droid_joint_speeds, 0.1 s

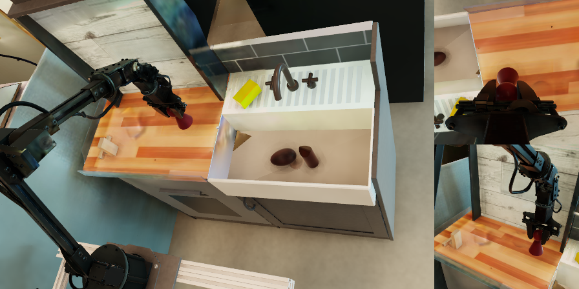R joints -1 25 7 1 58 3, 355 -7 192, 0 -1 -100, 8 100 -1, 30. Camera 21 -500 792, 34 49 -80, 23 -87 -43

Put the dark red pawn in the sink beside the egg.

[-0.73, 0.22, 0.22, -0.02, -0.45, -0.57, 1.00]
